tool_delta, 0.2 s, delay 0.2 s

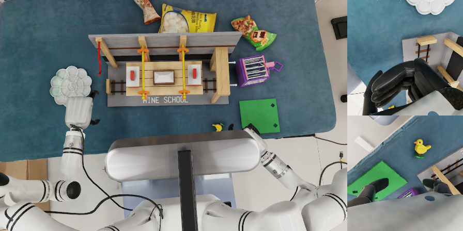R 251 1037 102, -7 86 51, -85 -32 42, 63, tips -1 89 131, -12 143 148, -18 70 92, -34 75 80, -51 77 69. L -273 973 177, 34 91 25, 2 -27 96, 88, tips 2 77 136, 15 155 146, 20 69 88, 37 74 78, 53 78 69. Camera 1127, 0 99 15, 100 0 0

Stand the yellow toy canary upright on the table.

R548525522501480461484t501504496i500494500 L558422467490487503506t500500500i500500500
